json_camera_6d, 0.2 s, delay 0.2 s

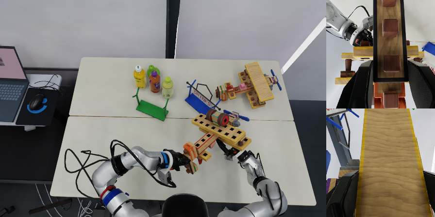R 253 114 917, -65 -70 30, -75 52 -41, 63. L 83 187 801, 75 10 65, -60 -30 74, 31. Camera 1048, -2 -44 -90
{"right": {"position": [0.253, 0.114, 0.917], "rotation": [-0.130, 0.491, 0.861, -0.750, 0.520, -0.410], "gripper": 0.063}, "left": {"position": [0.083, 0.187, 0.801], "rotation": [-0.270, 0.949, 0.166, -0.600, -0.300, 0.742], "gripper": 0.031}}

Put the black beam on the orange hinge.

{"right": {"position": [0.246, 0.118, 0.917], "rotation": [-0.128, 0.495, 0.859, -0.727, 0.542, -0.421], "gripper": 0.048}, "left": {"position": [0.087, 0.182, 0.803], "rotation": [-0.263, 0.951, 0.164, -0.605, -0.295, 0.740], "gripper": 0.017}}
